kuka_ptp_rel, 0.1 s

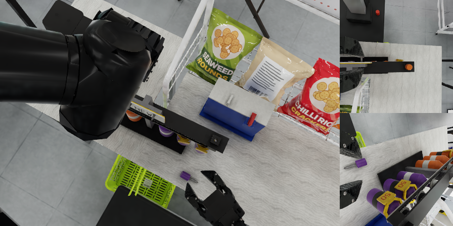R joints -14 -56 50 -144 -37 52 -2, 289 -13 89, 35 63 -69, 91 -39 10, 47. L joints 18 156 38 -124 -106 -55 52, 364 231 347, 0 25 -97, 100 1 0, 24. Camera 208 27 975, 23 12 -96, 46 -89 0

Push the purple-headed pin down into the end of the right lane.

R: PTP_REL {A1 -8.01, A2 3.24, A3 4.66, A4 2.13, A5 1.21, A6 5.67, A7 6.44}
R: GRIP(45.4)
L: GRIP(25.2)
